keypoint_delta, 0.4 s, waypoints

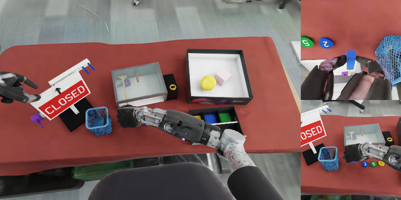R -84 721 289, -19 88 45, -96 -7 -26, 17, tips 19 18 141, 20 61 144, 4 36 88, -12 31 84, -31 31 83. L -341 500 289, 61 75 24, -51 14 85, 32, tips 14 16 141, 13 72 146, 15 37 84, 30 31 80, 47 27 75. Camera 766, -1 89 46, 100 1 0

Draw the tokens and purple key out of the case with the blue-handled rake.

R499514504483499497517501506t500500500i500500500 L500500500498501504502500496t500500500i500499500
